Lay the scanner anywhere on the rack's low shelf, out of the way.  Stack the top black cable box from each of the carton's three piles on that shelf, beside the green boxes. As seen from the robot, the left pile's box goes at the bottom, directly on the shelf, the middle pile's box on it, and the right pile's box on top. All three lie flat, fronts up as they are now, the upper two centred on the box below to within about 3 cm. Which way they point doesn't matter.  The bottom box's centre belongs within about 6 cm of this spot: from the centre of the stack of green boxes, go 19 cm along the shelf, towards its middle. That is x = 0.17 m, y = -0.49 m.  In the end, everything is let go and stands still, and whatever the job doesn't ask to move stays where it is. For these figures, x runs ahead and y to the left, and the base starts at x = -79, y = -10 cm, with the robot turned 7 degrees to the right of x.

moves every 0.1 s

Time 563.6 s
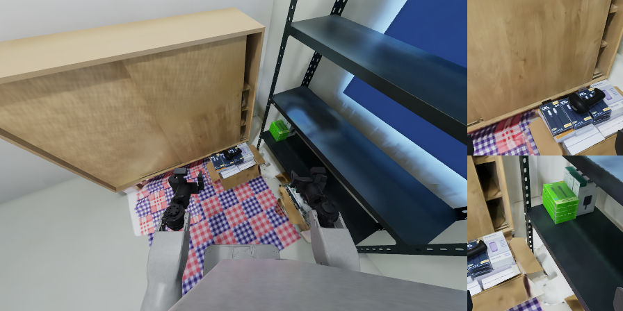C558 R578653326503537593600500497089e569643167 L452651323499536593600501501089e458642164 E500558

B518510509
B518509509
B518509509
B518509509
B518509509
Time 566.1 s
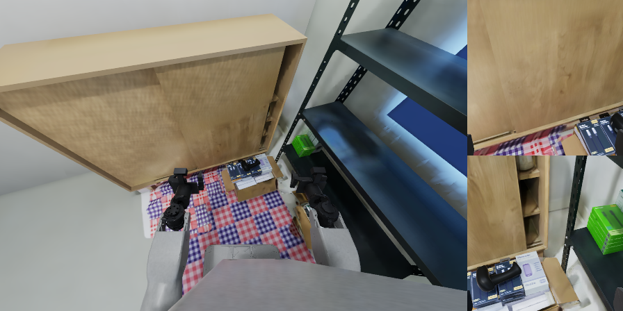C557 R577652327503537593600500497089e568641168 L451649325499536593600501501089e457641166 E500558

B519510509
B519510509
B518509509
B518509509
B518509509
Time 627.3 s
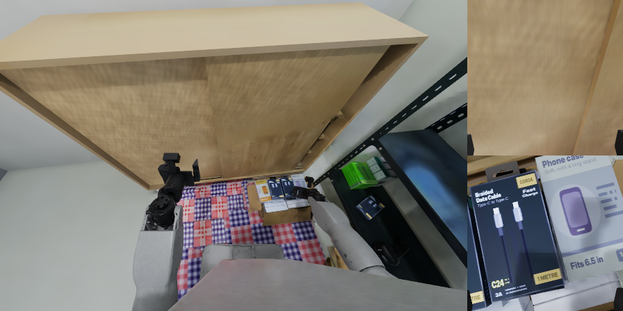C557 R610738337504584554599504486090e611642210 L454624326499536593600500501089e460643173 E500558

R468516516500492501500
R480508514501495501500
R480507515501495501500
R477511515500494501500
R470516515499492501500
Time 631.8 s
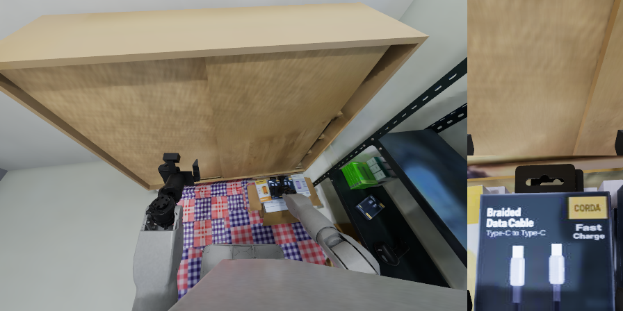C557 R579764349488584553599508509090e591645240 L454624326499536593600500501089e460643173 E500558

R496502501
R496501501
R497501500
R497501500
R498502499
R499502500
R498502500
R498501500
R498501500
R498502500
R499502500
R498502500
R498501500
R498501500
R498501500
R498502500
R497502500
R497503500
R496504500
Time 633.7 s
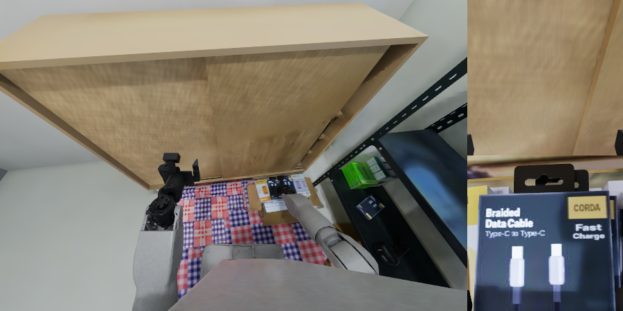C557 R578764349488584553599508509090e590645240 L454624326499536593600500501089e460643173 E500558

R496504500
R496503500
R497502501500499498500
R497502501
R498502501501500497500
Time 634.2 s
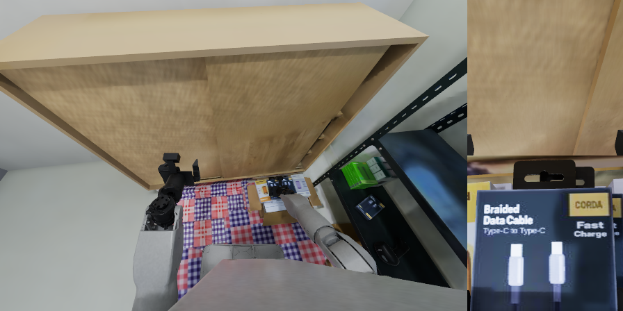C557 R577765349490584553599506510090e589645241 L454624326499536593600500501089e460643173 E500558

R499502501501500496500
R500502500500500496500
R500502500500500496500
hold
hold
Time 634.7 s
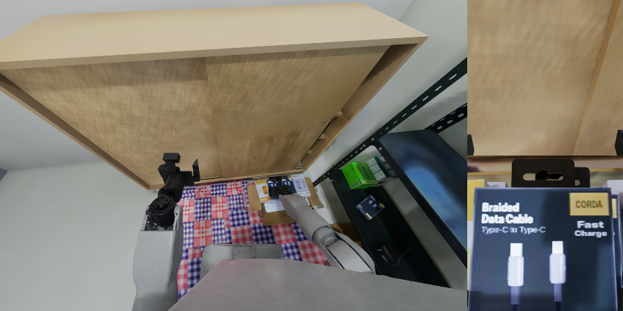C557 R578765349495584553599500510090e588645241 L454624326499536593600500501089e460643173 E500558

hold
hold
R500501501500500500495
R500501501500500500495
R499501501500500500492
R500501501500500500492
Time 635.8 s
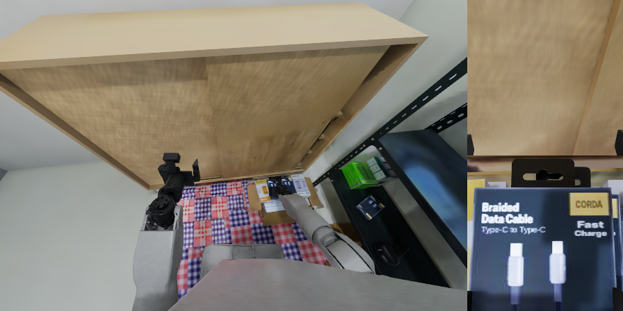C557 R577765349495584553599500510084e589645240 L454624326499536593600500501089e460643173 E500558

hold
R500486501
R500472501
R504463499501501501500
R519465492500503500500
R529473486500506499500
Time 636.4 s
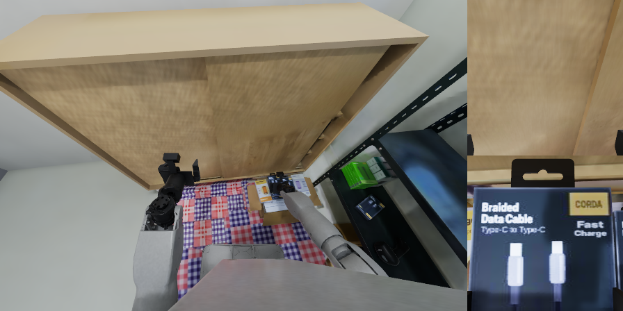C557 R578750350495584554600501508084e596646230 L454624326499536593600500501089e460643173 E500558

R534481483500507499500
R532486481500508500500
R530486482500508500500
R532485483500508500500
R531485483500507500500
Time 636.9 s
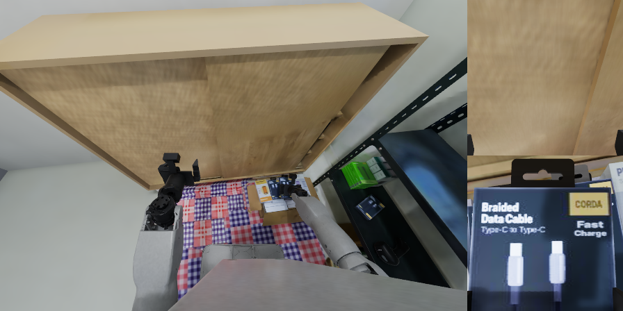C557 R594741343503584554600501493084e603645218 L454624326499536593600500501089e460643173 E500558

R521491489500505500500
R520491489500505500500
R524488487500506500500
R530482487501508500500
R520492489499505500500
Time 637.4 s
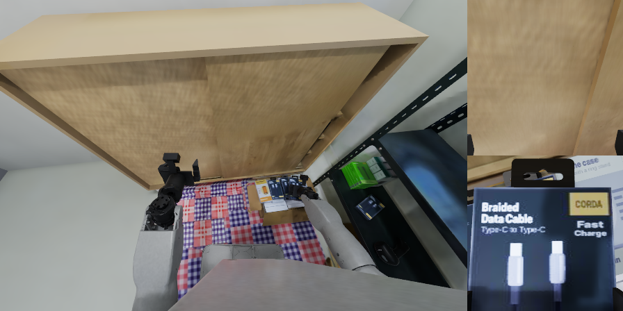C557 R606734337509584553598500482084e607644209 L454624326499536593600500501089e460643173 E500558

R521493487499505500500
R523488487500506500500
R532481487501508499500
R519491489500505500500
R519492488499505500500
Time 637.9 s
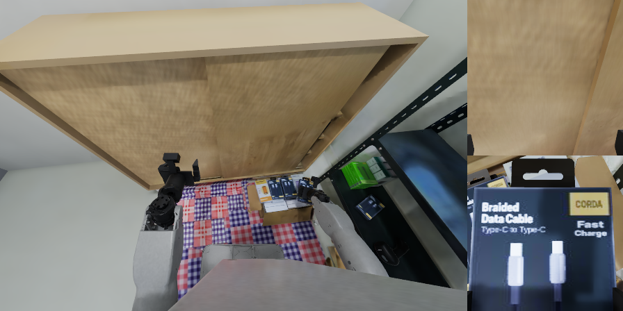C557 R617729332515584551596500472084e610642202 L454624325499536593600500501089e460643173 E500558

R523488487500506500500
R532482487501508500500
R520491490500505500500
R519493488499505500500
R522488487500506500500
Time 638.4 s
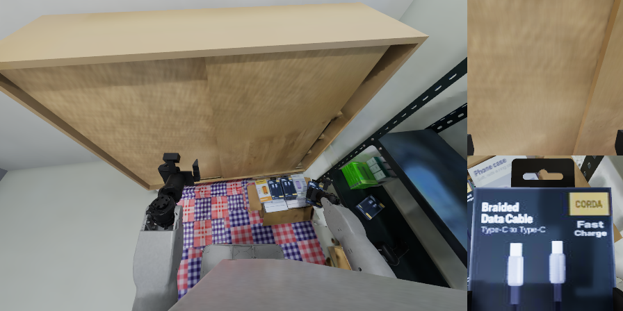C557 R629722327520585549592500462084e611641197 L454624325499536593600500501089e460643173 E500558

R532482487501508500500
R519491490500505500500
R519494489499505500500e509496492
R524491489500506500500e510495492
R533487488501508499500
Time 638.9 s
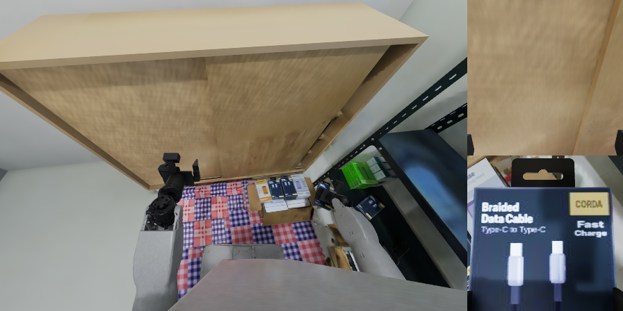C557 R640716322525585547587501451084e613639193 L454624325499536593600500501089e460643173 E500558

R528491491500506498500
R521495492500505500500
R524495492500506501500
R535493489500508500500e509496497
R523497492500505500500e510496497
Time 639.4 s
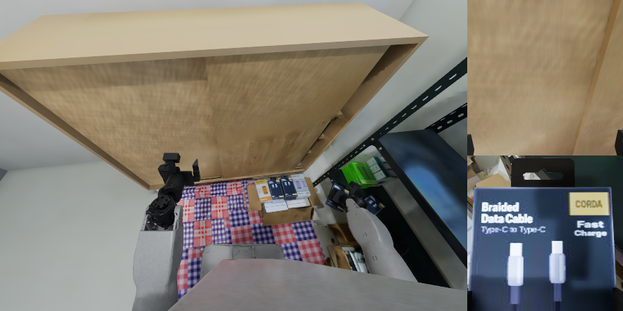C557 R654712318531584544581500441084e615638191 L454624325499536593600500501089e460643173 E500558

R524498493500505500500
R533499492500508500500
R540499490500509499500
R524501494500506499500
R522502497500505500500
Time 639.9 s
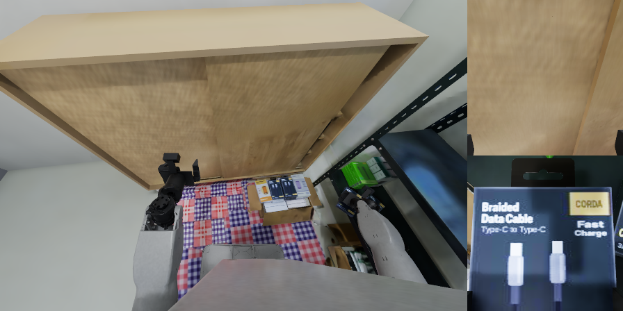C557 R668712313536585539574499433084e617637192 L454624326499536593600500501089e460643173 E500558

R529502498501507501500e510498508
R539502497501509500500e511498511
R531499497500505498500
R528500499501505499500
R530503498501507500500
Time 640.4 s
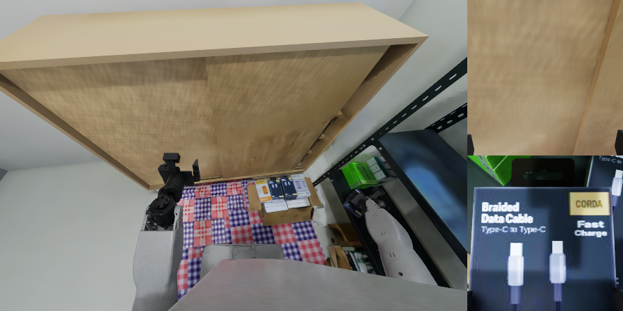C557 R681714311540585535566500425084e620636195 L454624326499536593600500501089e460643173 E500558

R538504497500509500500
R526502498500506499500
R525501500501505499500
R531502498501506500500
R535504497500507500500
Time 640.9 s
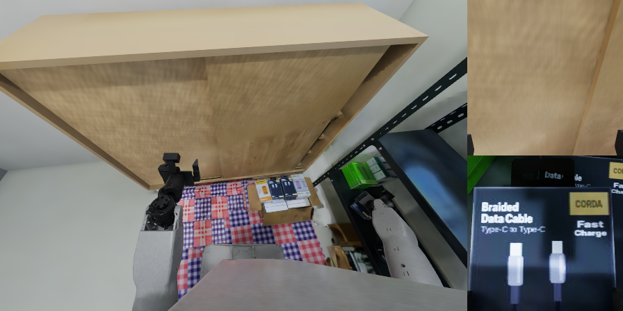C557 R695717309543585529557499418084e622636201 L454624326499536593600500501089e460643173 E500558

R530500499501506499500
R521502501501504499500
R515506501501503500500
R515507500501503500500
R513506500
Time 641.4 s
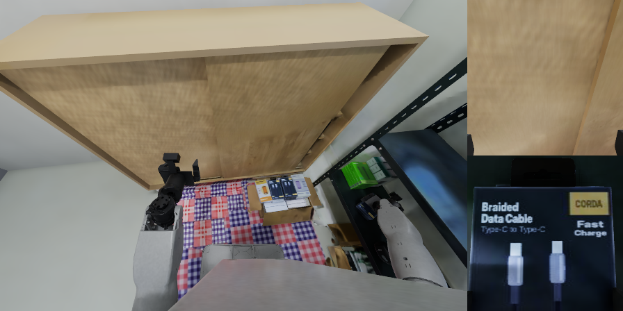C557 R704719308546585527551500414084e624636207 L454624326499536593600500501089e460643173 E500558

R510504501501502500500
R508501502
R505503502
R503505502
R503506501
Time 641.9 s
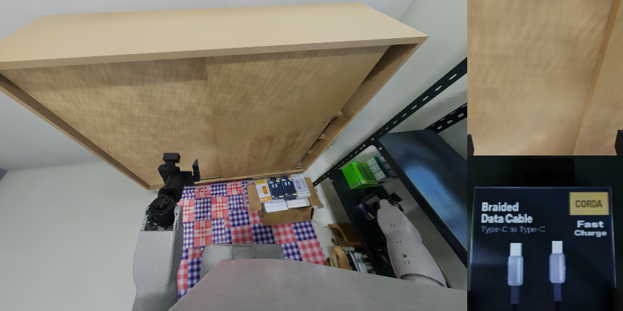C557 R706722308546585527550500413084e624635209 L454624326499536593600500501089e460643173 E500558

R502506502
R502505501
R501504500
R500503499
R500503499
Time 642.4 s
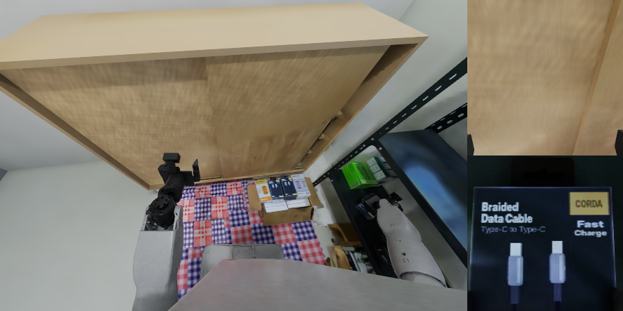C557 R707722309546584527550500413084e625635210 L454624326499536593600500501089e460643173 E500558

R500503499
R501502499
R501502498
R501503498
R500502499
R500502500
R500502500
hold
R500502499
R500502499499500500514
R500502499499500500507
R500502500
R500502500
R500502499
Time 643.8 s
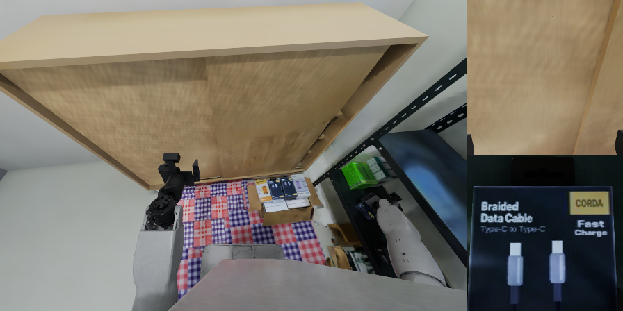C557 R707722309547584527550500414089e625635210 L454624326499536593600500501089e460643173 E500558

R500502499
R501505500
R501509500
R501508500505500493500
R502503502509500486500
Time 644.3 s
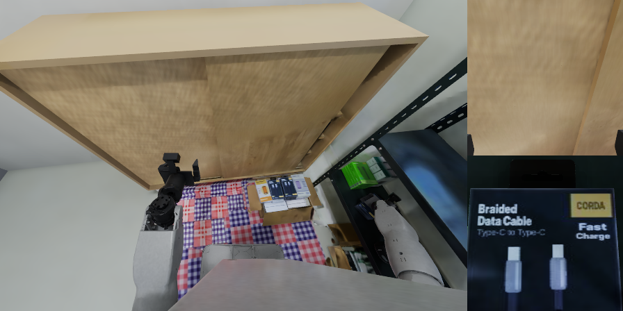C557 R709723309553579531550500413090e624635211 L454624326499536593600500501089e460643173 E500558

R499501498504500495500
R493504495497500506500
R497497499495500509500
R502491502496500507500
R505487503498500505500
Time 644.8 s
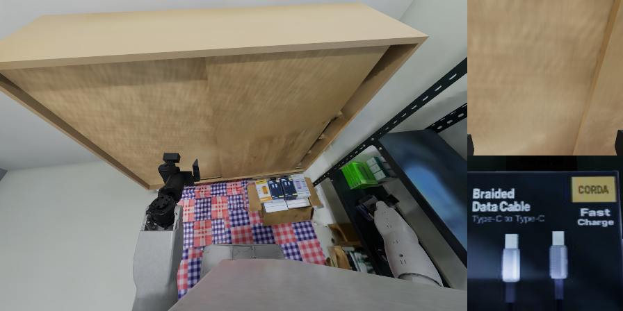C557 R705724307546585527550500414090e624636209 L454624326499536593600500501089e460643173 E500558

R505486504
R503486503501500498500
R501486502502500496500
R500493499502500497500
R501499497
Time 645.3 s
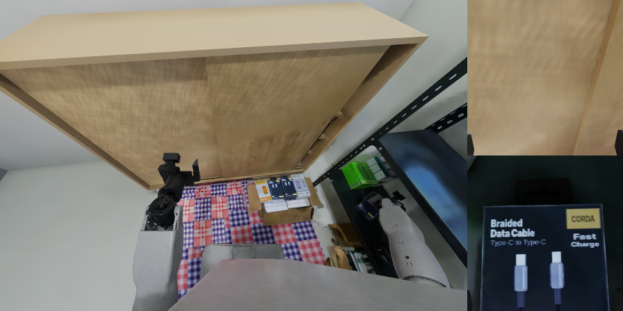C557 R707717309548583529550501414090e625635207 L454624326499536593600500501089e460643173 E500558

hold
hold
hold
R487495501500498500500
R473489502500495500500
R463487503500493500500
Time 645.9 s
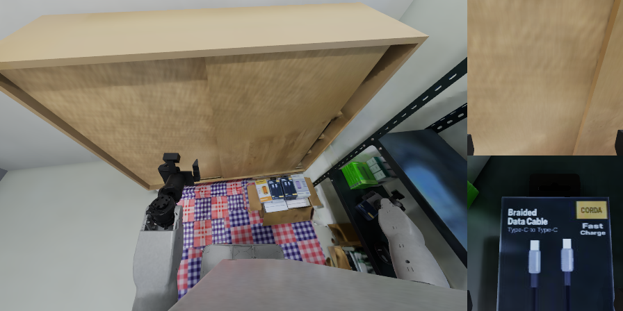C557 R701713310548582531554501416090e624635203 L454624326499536593600500501089e460643173 E500558

R476495499499496500500
R475501501499494501500
R470503503499491500500
R462500507500489500500
R473502503500493500500
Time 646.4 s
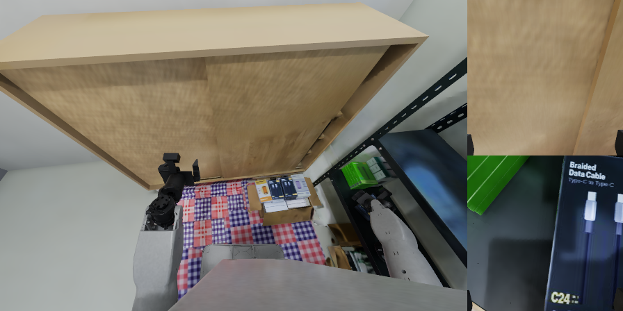C557 R686712311543582536564500423090e622636196 L454624326499536593600500501089e460643173 E500558

R475502503500493500500
R469501507500491500500
R462501508500489500500
R473501505500492500500
R476503506500492500500
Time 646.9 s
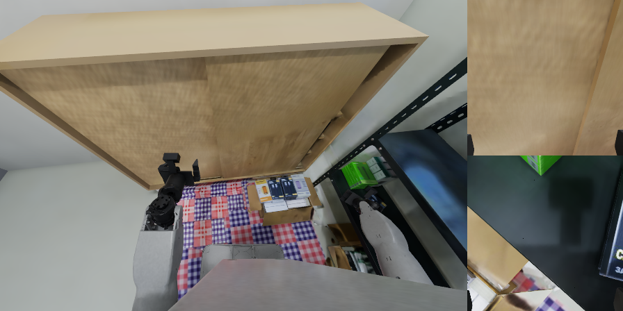C557 R672713314538582542574500433090e620635192 L454624326499536593600500501089e460643173 E500558

R472504509500490500500
R464506511500489500500
R476503508500493500500
R480504510501493500500
R476507515501490500500
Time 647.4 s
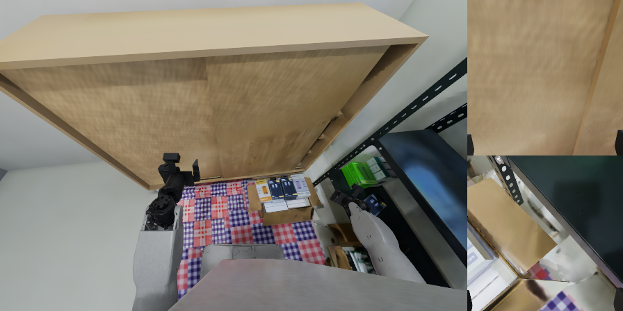C557 R657716318530583548584501445090e621635191 L454624325499536593600500501089e460643173 E500558

R469510517500488500500
R480506514500493500500
R484506516501493500500
R481511519501491500500
R473515521501489501500
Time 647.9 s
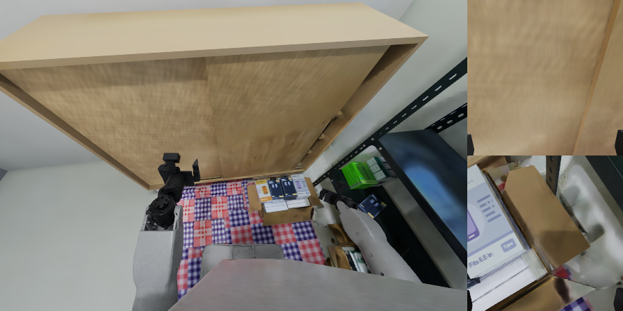C557 R644722324521583552592502461090e622635196 L454624325499536593600500501089e460643173 E500558

R484508516501493500500
R486509517501494500500
R484514521501492501500
R478518525501490501500
R486510520501494500500
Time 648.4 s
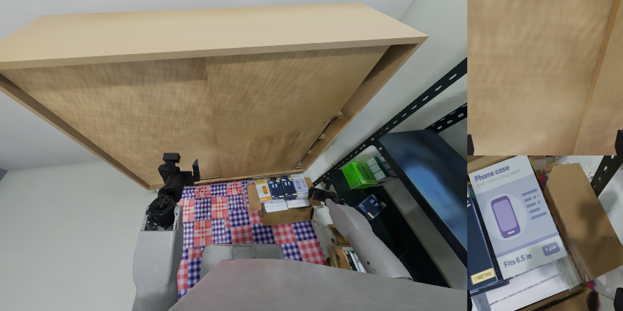C557 R632730332511583555597504475090e621637204 L454624325499536593600500501089e460643173 E500558

R488509520501494500500
R484514522501492501500
R477520523501490501500
R487510520502494500500
R486510521501494501500
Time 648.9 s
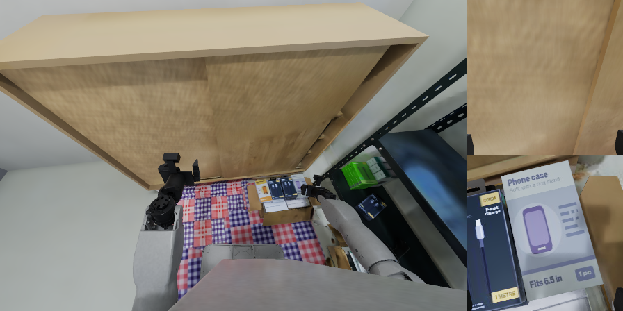C557 R624736341503582557599505488090e620638215 L454624326499536593600500501089e460643173 E500558

R481515522501492501500
R478519523500490501500
R484510521501494501500
R485510521502495501500
R483517520502493500500
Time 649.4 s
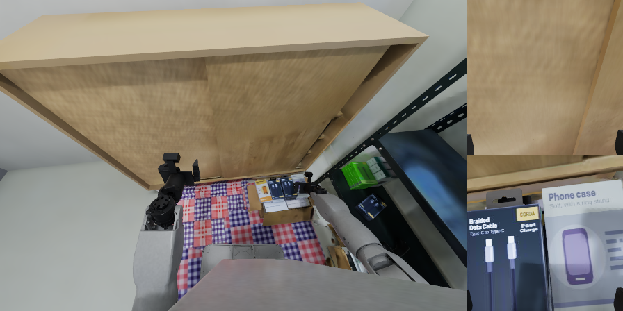C557 R615744349494581558600506502090e616639226 L454624326499536593600500501089e460643173 E500558

R481522516500493500500
R482514516500495501500
R487511512
R492512508
R493514503
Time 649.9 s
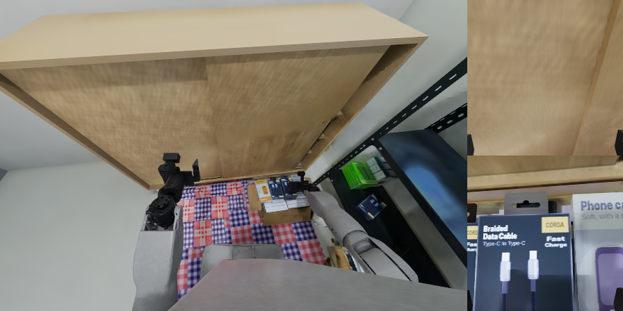C557 R609751353490581558599507508090e609640236 L454624326499536593600500501089e460643173 E500558

R493512501
R491510501
R494509502500499501500
R496506504
R497505505
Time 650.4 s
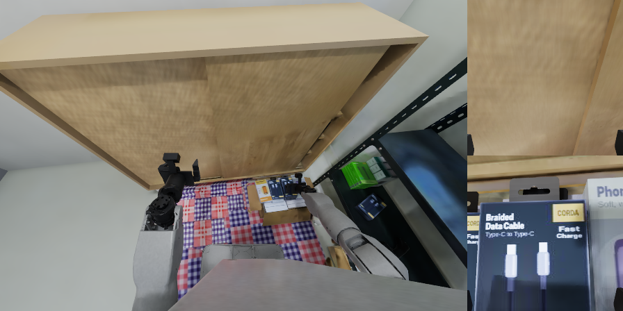C557 R606756352489581557599508508090e605641239 L454624326499536593600500501089e460643173 E500558

R495505504
R495506502
R496503502
R499501502
R500500503
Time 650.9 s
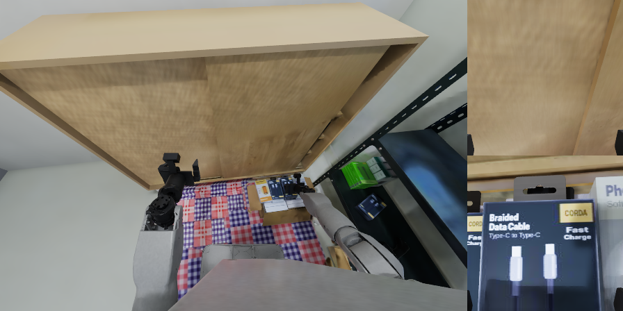C557 R605758353489581557599508508090e604641240 L454624326499536593600500501089e460643173 E500558

R501500503
R500500503
R499500502
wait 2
R498503502500499500500
R497505503500498501500
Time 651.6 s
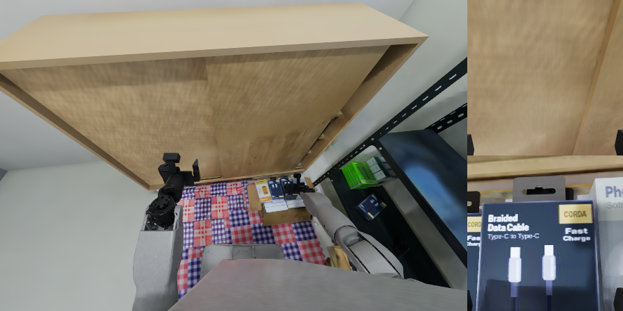C557 R605758353488581557599508509090e603641241 L454624326499536593600500501089e460643173 E500558

R497505503
R499503504
R499505503
R499507501
R498507501
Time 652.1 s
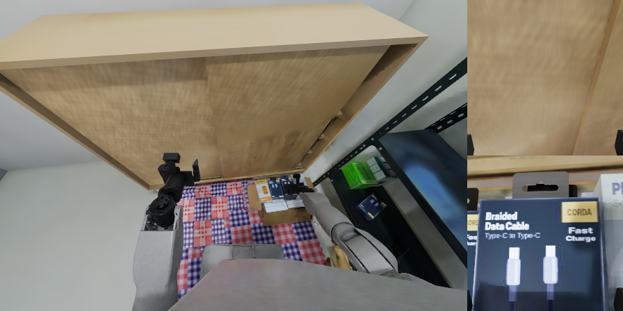C557 R604761353487581557599508510090e601641244 L454624326499536593600500501089e460643173 E500558

R498506502
R498505502
R498504503
R496502502
R495502502
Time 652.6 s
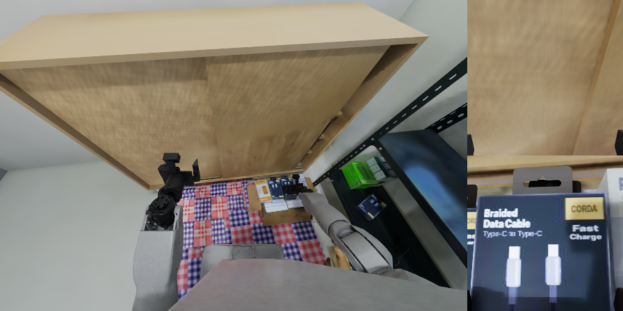C557 R604762353487581557599508510090e599640247 L454624326499536593600500501089e460643173 E500558

R495502501
R494501501
R494501501
R495501500
R496501500
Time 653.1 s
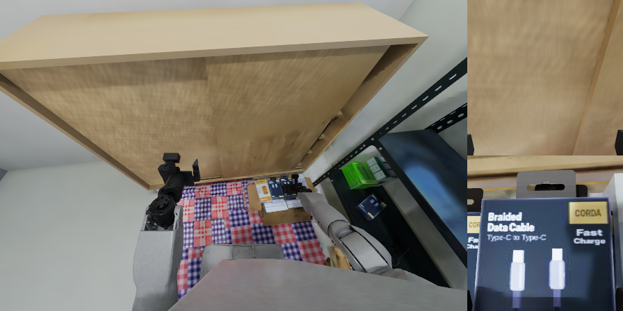C557 R602762354487581557599508510090e599641247 L454624326499536593600500501089e460643173 E500558

R497501500
R499502499
R499502500
R499502500
R499502500
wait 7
R500503498
R500504497500500499500
R499504498
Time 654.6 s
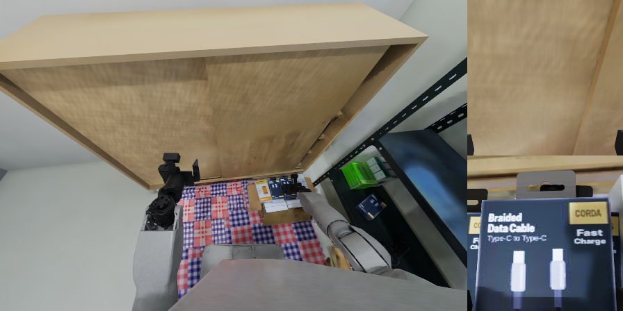C557 R601762354488581557599508510090e598641246 L454624326499536593600500501089e460643173 E500558

R498505499
R498505499
R498504499
R498503500500500499500
R499502500501500498500
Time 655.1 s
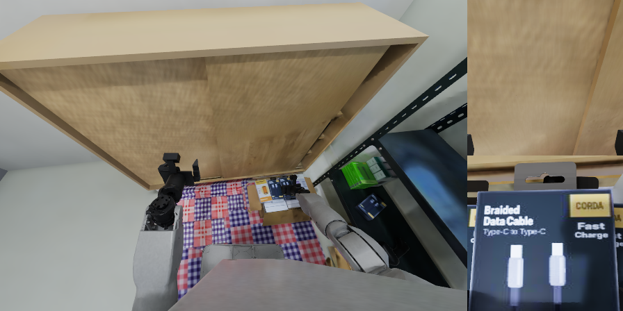C557 R600764353489581557599507510090e597641247 L454624326499536593600500501089e460643173 E500558

R500501500501500497500
R500501500500500496500
R502502501501500496500
R503502500501500496500
R502501501
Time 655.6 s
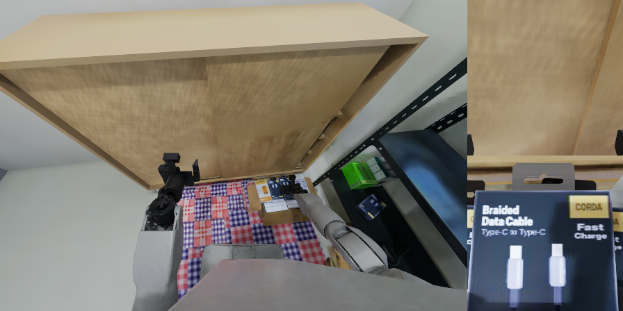C557 R600764353493581558599501510090e596641246 L454624326499536593600500501089e460643173 E500558

R502501500
R503501500
R503501500
R503501500
R502501500
R502501500
R502502500
R502502500
R502501500
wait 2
R502501500
R502501500500500500495
R502502500500500500495
R502502500500500500492
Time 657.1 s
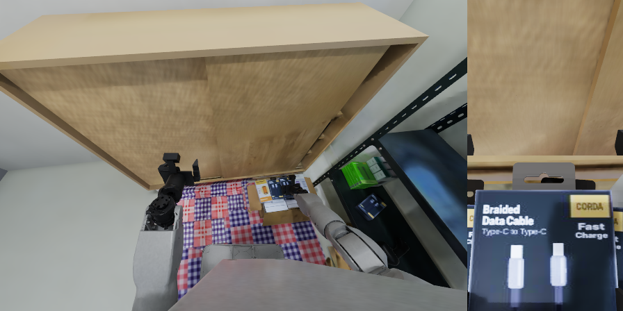C557 R601764353494581558599500510085e596641246 L454624326499536593600500501089e460643173 E500558

R501501501500500500492
R501501500500500500492
R501501500500500500492
R501501500500500500495
R501501500500500500495
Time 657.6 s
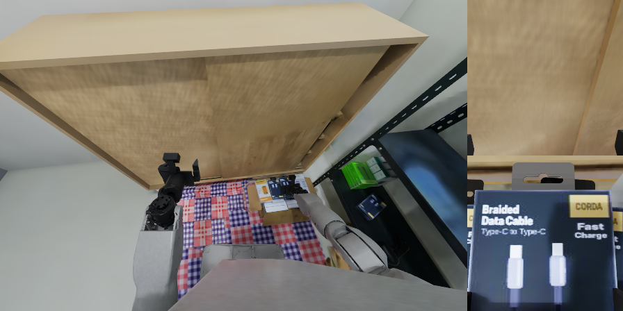C557 R601764353494581558599500510083e597641246 L454624326499536593600500501089e460643173 E500558

R501501500500500500506
hold
R501487500
R500472500
R507462496501502500500
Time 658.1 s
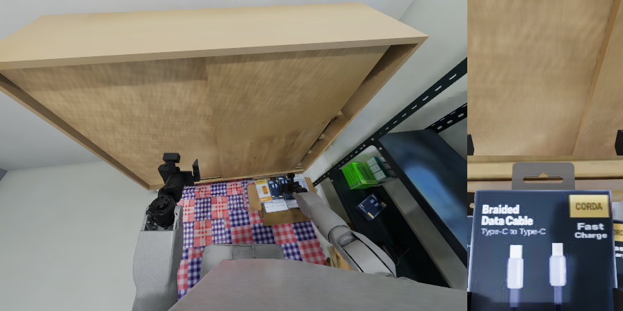C557 R597757354493581558599501511083e601642239 L454624326499536593600500501089e460643173 E500558

R520460490501505499500
R532463479500509499500
R537466471500512499500
R539469466500514500500
R538470465499514500500
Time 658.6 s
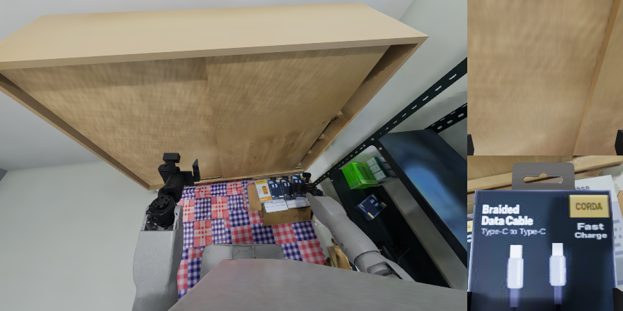C557 R615737344506581558599500490083e614640217 L454624326499536593600500501089e460643173 E500558

R537469466499514500500
R537468468500514500500
R536468468500514500500
R536468468500514500500
R536469469500514500500
